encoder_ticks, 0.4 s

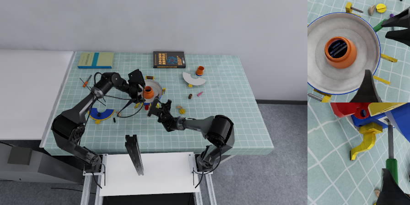R joints 57 94 -43 -79 40 54, 296 -80 119, 79 4 -62, 58 -41 71, 27. L joints -31 89 -81 -26 62 53, 297 43 240, 17 -53 -83, -96 -27 -2, 58. Camera -194 -8 968, 52 -2 -85, -1 -100 2
2696,3112,1564,1148,2500,2664,27,1699,3061,1129,1756,2750,2654,58

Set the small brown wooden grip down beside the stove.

2685,3077,1585,1199,2494,2619,36,1699,3061,1129,1756,2750,2654,58
